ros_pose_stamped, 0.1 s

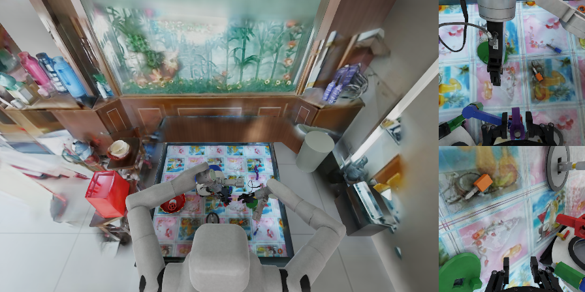R 455 -125 71, 10 60 -80, 12 79 60, 31. L 419 -39 177, -1 -48 -88, -100 2 0, 27. Camera -72 14 1237, 64 0 -77, 2 -100 1
right_pose: {position: {x: 0.4553, y: -0.1247, z: 0.0715}, orientation: {x: 0.071, y: 0.945, z: 0.317, w: 0.030}}
right_gripper: {position: 0.0312}
left_pose: {position: {x: 0.4194, y: -0.0394, z: 0.1773}, orientation: {x: 0.680, y: -0.690, z: 0.172, w: 0.178}}
left_gripper: {position: 0.0267}

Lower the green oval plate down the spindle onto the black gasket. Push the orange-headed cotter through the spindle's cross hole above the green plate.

right_pose: {position: {x: 0.4644, y: -0.1319, z: 0.0740}, orientation: {x: -0.033, y: 0.961, z: 0.272, w: 0.039}}
right_gripper: {position: 0.0317}
left_pose: {position: {x: 0.4161, y: -0.0372, z: 0.1972}, orientation: {x: 0.679, y: -0.685, z: 0.187, w: 0.185}}
left_gripper: {position: 0.0270}
